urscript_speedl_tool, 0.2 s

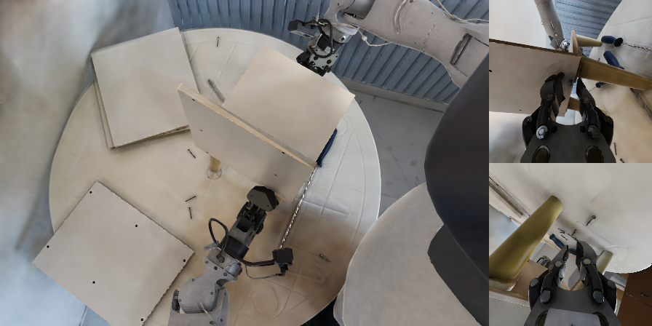R 143 1022 467, -43 77 -48, 87 49 1, 14. L 48 915 162, 55 1 84, 14 98 -10, 21. Camera 1075, 0 97 25, 100 0 0

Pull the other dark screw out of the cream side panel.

speedl(in_tool([-0.014, 0.025, -0.019, 0.23, 0.04, -0.04]), a=5) # right
rq_move(195) # right
speedl(in_tool([-0.002, -0.013, 0.007, 0.02, 0.01, 0.00]), a=5) # left
rq_move(255) # left
